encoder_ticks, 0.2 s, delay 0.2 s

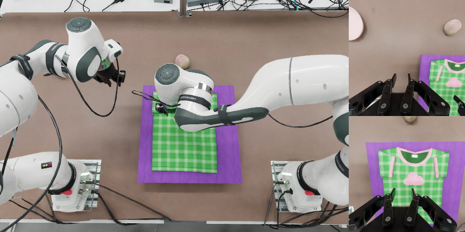R joints 34 24 35 -105 -18 123 80, 258 49 175, 2 -2 -100, -6 -100 2, 53. L joints 13 -18 -40 -142 -15 125 -18, 384 308 221, 0 -1 -100, -1 -100 1, 40. Camera -39 31 1042, 32 2 -95, 0 -100 -2
2440,2321,2447,855,1838,3445,2963,53,2191,1847,1591,436,1874,3474,1846,40

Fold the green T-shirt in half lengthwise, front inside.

2432,2321,2457,844,1844,3459,2980,53,2192,1847,1591,436,1874,3474,1846,40
